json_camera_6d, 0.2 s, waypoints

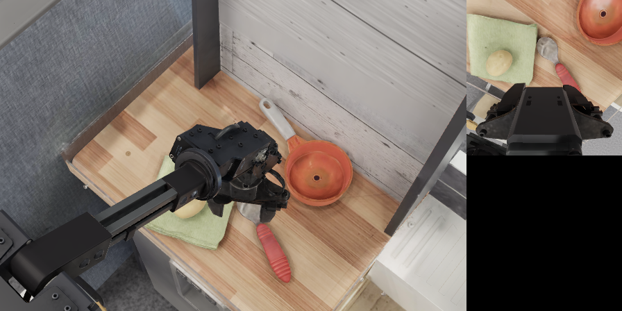R 10 61 796, -1 44 90, 99 14 -5, 47. Camera 837, 0 -43 -90
{"arm": {"position": [0.010, 0.061, 0.796], "rotation": [0.147, -0.889, 0.433, 0.989, 0.137, -0.053], "gripper": 0.047}}

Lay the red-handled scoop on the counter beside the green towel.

{"arm": {"position": [0.027, 0.073, 0.796], "rotation": [0.008, -0.898, 0.441, 1.000, 0.014, 0.011], "gripper": 0.047}}
